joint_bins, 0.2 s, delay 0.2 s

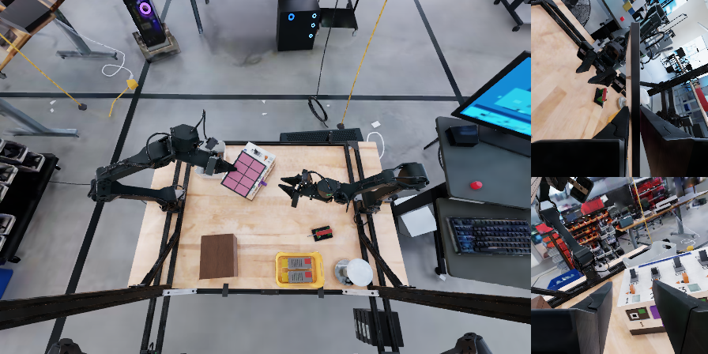R joints 3 82 28 49 21 23, 49 -49 214, 32 94 -10, 88 -34 -33, 33. L joints 22 59 67 -31 27 -44, 34 130 375, -15 -93 -34, -60 -19 78, 6. Camera -296 20 1054, 40 0 -91, 1 -100 0

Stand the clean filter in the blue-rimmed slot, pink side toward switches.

128 128 123 130 132 118 108 128 128 128 128 128 128 0
